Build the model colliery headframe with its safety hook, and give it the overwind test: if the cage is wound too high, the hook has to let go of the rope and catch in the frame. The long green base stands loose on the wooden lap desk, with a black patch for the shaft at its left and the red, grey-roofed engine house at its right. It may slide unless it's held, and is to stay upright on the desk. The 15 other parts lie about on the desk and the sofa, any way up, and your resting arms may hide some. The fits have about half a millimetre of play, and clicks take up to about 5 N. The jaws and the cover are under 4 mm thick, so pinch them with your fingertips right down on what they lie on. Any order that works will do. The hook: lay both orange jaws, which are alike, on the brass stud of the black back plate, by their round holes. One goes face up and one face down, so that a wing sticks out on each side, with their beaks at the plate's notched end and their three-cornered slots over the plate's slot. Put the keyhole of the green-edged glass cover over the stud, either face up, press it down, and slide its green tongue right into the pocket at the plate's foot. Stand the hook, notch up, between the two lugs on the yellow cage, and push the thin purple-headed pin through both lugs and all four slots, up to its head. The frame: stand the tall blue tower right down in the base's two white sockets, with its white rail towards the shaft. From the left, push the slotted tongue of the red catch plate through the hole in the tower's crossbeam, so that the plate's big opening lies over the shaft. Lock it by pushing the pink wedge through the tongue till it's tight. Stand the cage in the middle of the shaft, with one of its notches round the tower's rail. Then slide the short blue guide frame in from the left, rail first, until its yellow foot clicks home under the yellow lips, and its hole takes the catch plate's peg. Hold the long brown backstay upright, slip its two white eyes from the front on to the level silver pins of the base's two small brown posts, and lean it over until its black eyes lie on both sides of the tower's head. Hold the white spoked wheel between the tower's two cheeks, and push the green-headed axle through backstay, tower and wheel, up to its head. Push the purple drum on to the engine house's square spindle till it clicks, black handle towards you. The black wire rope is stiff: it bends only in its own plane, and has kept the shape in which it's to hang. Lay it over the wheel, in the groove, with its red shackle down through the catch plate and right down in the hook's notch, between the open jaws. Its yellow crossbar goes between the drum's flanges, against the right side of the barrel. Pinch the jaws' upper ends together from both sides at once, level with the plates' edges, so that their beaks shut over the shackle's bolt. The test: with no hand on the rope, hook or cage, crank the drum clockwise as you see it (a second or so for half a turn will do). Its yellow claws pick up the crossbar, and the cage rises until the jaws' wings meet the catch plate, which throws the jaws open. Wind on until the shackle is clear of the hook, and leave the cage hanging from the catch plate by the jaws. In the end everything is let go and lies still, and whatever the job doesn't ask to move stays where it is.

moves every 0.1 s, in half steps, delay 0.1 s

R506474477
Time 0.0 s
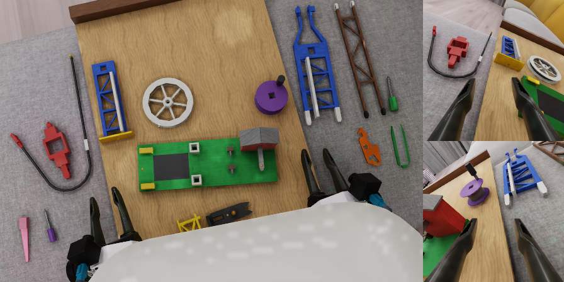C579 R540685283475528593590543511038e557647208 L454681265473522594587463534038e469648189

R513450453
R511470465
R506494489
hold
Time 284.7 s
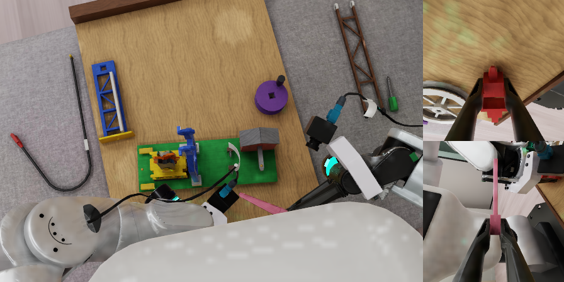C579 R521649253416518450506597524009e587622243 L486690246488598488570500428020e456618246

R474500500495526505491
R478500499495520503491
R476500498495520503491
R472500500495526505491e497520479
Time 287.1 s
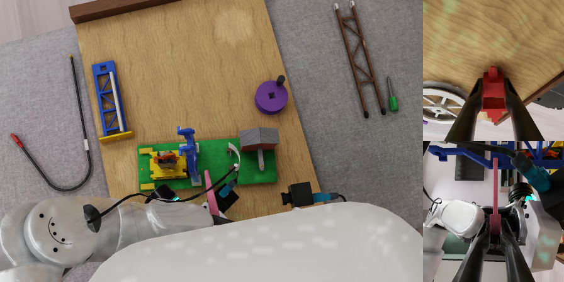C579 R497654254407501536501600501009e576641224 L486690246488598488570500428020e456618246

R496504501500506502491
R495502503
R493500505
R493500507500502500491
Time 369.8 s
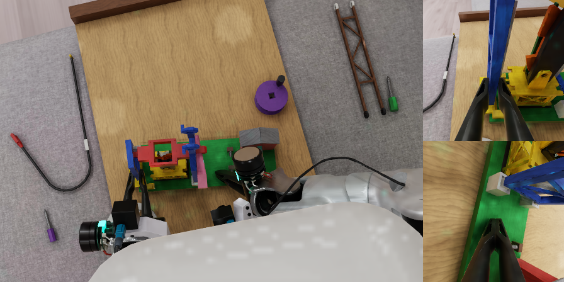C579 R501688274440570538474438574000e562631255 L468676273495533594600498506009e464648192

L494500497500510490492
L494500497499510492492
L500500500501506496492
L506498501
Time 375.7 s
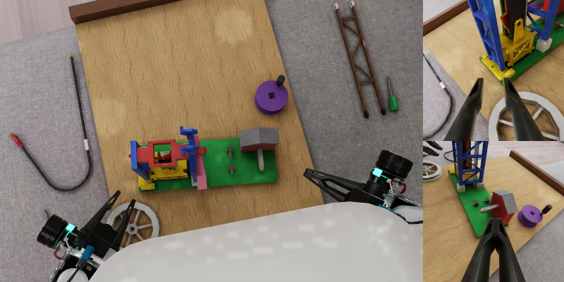C579 R533663271422538549543477587000e593615240 L464677263538542582584521450021e442640190

R522480503494510515500 L490506497500518512500
R524480504494510515500 L488506496498516512500
R522484503494510515500 L490504497499514510500
R522484503494510515500 L490504497498516512500
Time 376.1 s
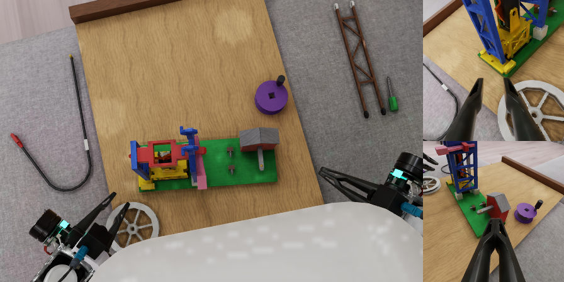C579 R537660271421532553552487585000e595612238 L462678262544546577576527440021e439638192

R524482504494510515500 L490504497500518512500
R524480504494510515500 L488504496500518512500
R520482503494510513500 L490506497499516510500
R512490504497506508500 L486506496498522514500
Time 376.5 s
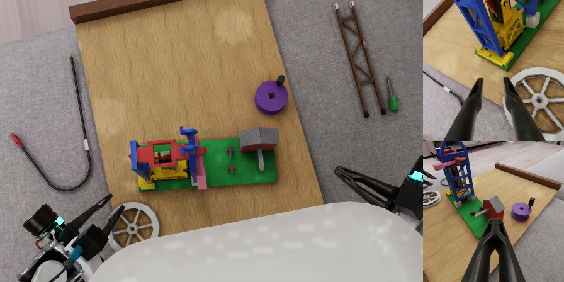C579 R542657271422527557558498581000e596610236 L460679261550550571565532431021e436636194

R504496503 L483508493499528520500
R500496502 L479508493499532522500
R499496504 L479510493499532520500
R499496504 L479508495499532522500
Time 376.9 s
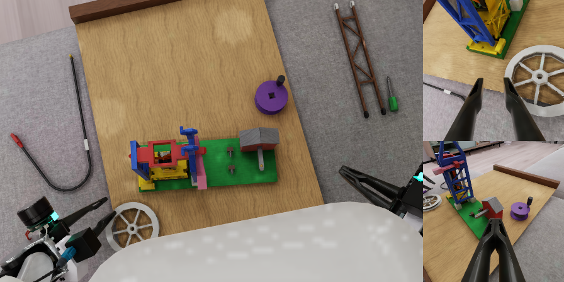C579 R543656271422526557559500580000e596609236 L457681260557558559545539419021e433633198

R499498504 L479508493499532522500e479478531
L479508495499532520500e481476532
L477508494499532522500
L479508495499532522500
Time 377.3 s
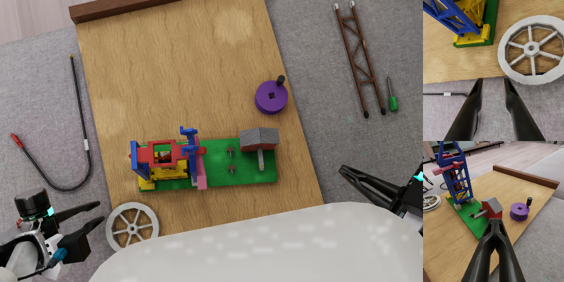C579 R543656271422526558560500580000e596609236 L453682258560567544518543411021e429629204

L477508494501532522500
L477506494501532520500
L479506495499530520500
L479508495499530522500
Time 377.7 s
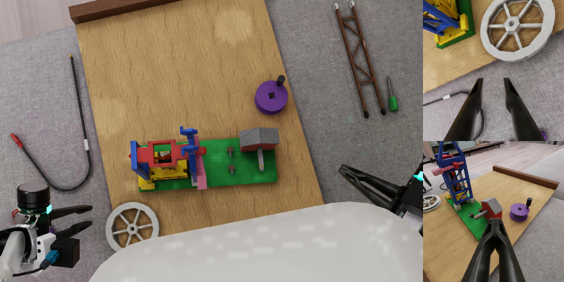C579 R543656271422526558560500580000e596609236 L449684256558576529489543410021e428627209

L479508493499532522500
L479508495499532520500
L479508495499532520500e498484526
L481506495501532520500e498484524
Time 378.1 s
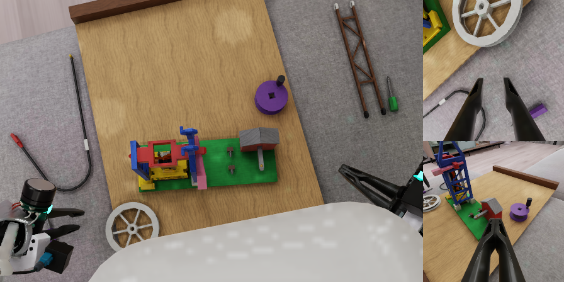C579 R543656271422526558560500580000e596609236 L444686254550585515462538415021e428625213

L477506494501532522500
L477508494499532520500
L481506495499532518500
L488504498500518512500
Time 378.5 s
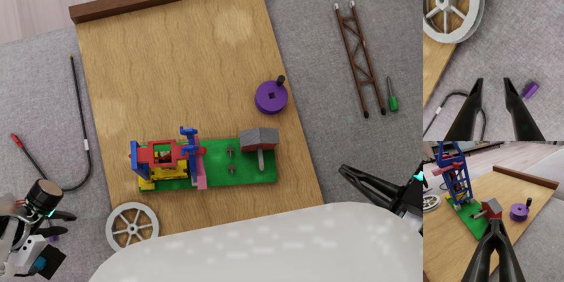C579 R543656271422526558560500580000e596609236 L440688252539592504438530427021e428623217

L490504499500516512500
L488506496500522514500
L490504499500522512500
L488504498498520512500
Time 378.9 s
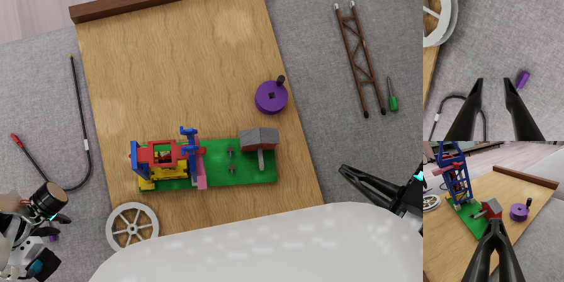C579 R543656271422526558560500580000e596609236 L437689252530595499426523437021e428622218

L488504496498518512500
L490504497500518510500
L492504499501516508500
L492502499501514508500
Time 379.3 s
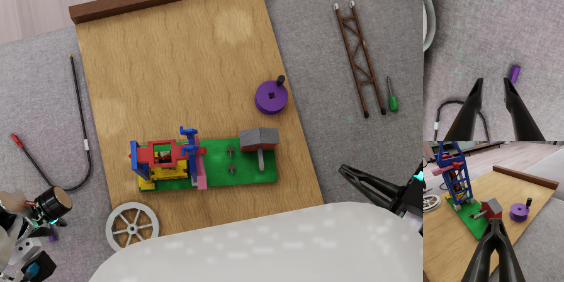C579 R543656271422526558560500580000e596609236 L435690251522597495417516447021e429622219

L492502499499512508500
L492502499499512506500
L494502499501510506500
L494502499501510506500
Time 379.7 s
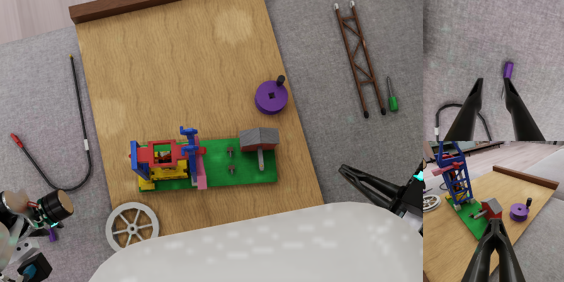C579 R543656271422526558560500580000e596609236 L433690250516598493412511455021e429622220

L494502499499508506500
L496502499499506504500
L496502499499506504500
L496502499499508504500
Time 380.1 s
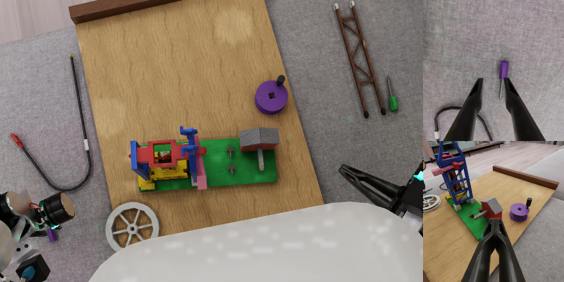C579 R543656271422526558560500580000e596609236 L432691250512599492409508459021e429621220

L496502499501508504500
L494502499501508504500
L494502499499508506500
L494502499499508506500
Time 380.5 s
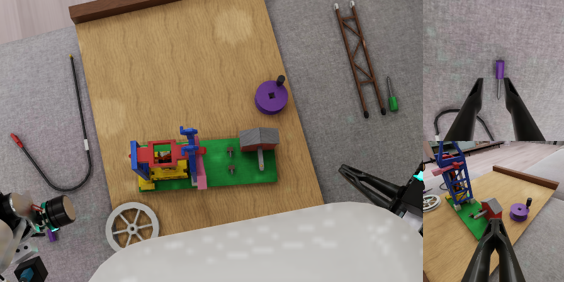C579 R543656271422526558560500580000e596609236 L431691250509599491407505465021e429621221

L496502499499508504500
L496500499501508504500
L496500499501508504500
hold
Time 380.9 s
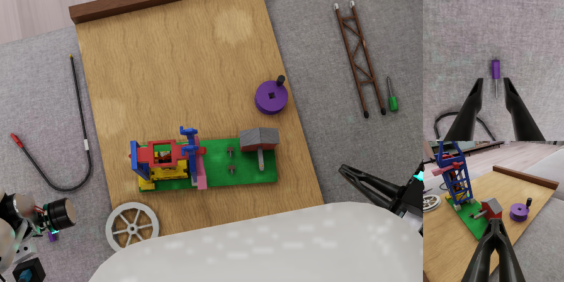C579 R543656271422526558560500580000e596609236 L430691249505599491405502470021e429621221

hold
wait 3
L500496500506500503500
L500492498512498504500
L501486494521496507500
